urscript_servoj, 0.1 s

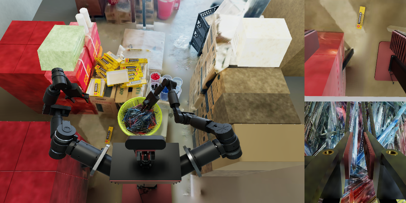R joints -43 108 128 -49 11 96 -112, 442 41 77, -29 50 -82, 86 50 0, 14. L joints 36 53 -90 -111 -79 142 -69, 379 471 356, 4 1 -100, 3 -100 -1, 86. Camera -197 -10 1442, 47 -2 -88, 0 -100 2
servoj([-0.7448, 1.8903, 2.2320, -0.8485, 0.1862, 1.6757, -1.9616]) # right
rq_move(212) # right
servoj([0.6198, 0.9184, -1.5770, -1.9375, -1.3716, 2.4860, -1.2092]) # left
rq_move(0) # left

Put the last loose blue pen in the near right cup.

servoj([-0.7596, 1.9003, 2.2582, -0.8431, 0.1834, 1.6697, -1.9603]) # right
rq_move(214) # right
